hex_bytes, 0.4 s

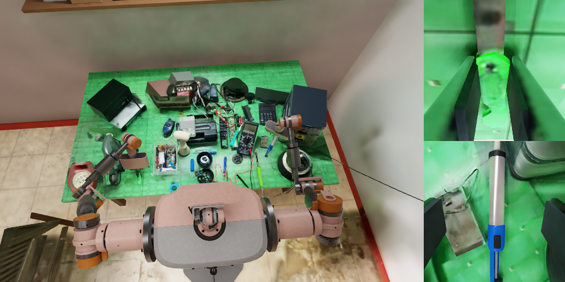R 374 1229 686, 17 94 30, 86 0 -50, 58. L -430 1338 480, 3 94 -35, 100 0 8, 15. Camera 1353, 0 88 47, 100 0 0

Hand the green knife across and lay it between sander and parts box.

80381E88E7F081181D5917E480C7F58127E4807FFF
